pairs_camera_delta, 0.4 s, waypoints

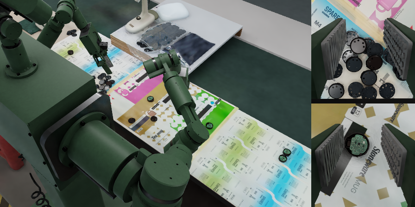R 98 -70 1383, 10 25 96, 98 14 -14, 37. L -207 -158 1377, 34 63 69, 0 74 -67, 37. Camera 1022, 0 -67 -74

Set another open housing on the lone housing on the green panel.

R: position x=-7 y=-7 z=+5 rotation rx=+0.0 ry=+0.0 rz=-0.2 grip=+1 | L: position x=+0 y=+0 z=+0 rotation rx=-0.1 ry=+0.1 rz=+0.0 grip=+1
